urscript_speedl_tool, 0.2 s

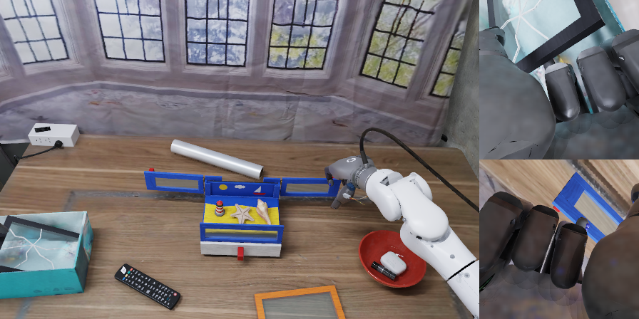R 266 767 684, 9 98 17, -2 17 -98, 54, tips -55 -129 238, -51 -196 238, -17 -140 136, 2 -141 135, 18 -144 125. L -534 797 551, 79 59 15, -58 81 -10, 51, tips -65 134 229, -63 195 229, -28 144 137, -6 148 132, 11 152 128. Camera 918, 2 69 72, 100 -3 0

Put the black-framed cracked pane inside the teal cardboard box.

speedl(in_tool([0.000, 0.000, 0.000, 0.00, 0.00, 0.00]), a=5) # right
rq_move(101) # right
set_thumb([0.000, 0.000, 0.000]) # right
set_index([0.000, 0.000, 0.000]) # right
set_middle([0.000, 0.000, 0.000]) # right
set_ring([0.000, 0.000, 0.000]) # right
set_little([0.000, 0.000, 0.000]) # right
speedl(in_tool([0.019, -0.012, 0.025, -0.29, 0.23, 0.08]), a=5) # left
rq_move(60) # left
set_thumb([-0.020, -0.046, 0.000]) # left
set_index([-0.023, 0.056, 0.000]) # left
set_middle([0.000, 0.000, 0.000]) # left
set_ring([0.000, 0.000, 0.000]) # left
set_little([0.000, 0.000, 0.000]) # left
